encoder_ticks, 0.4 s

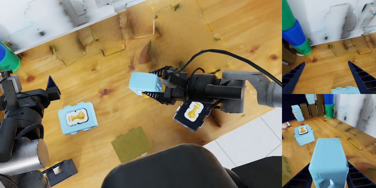R joints -35 -71 72 -107 -28 -13 -67, 352 -96 121, 44 81 -38, 88 -48 -2, 58. L joints -8 9 8 -138 13 83 91, 440 233 232, 81 -9 -58, -11 -99 -1, 103. Camera 167 -16 1016, 17 -6 -98, -31 -95 0
1646,1238,2869,832,1728,1902,1288,58,1957,2153,2139,479,2201,2997,3087,103

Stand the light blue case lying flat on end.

1653,1193,2699,651,1589,2412,1299,36,1957,2153,2139,479,2201,2997,3087,103
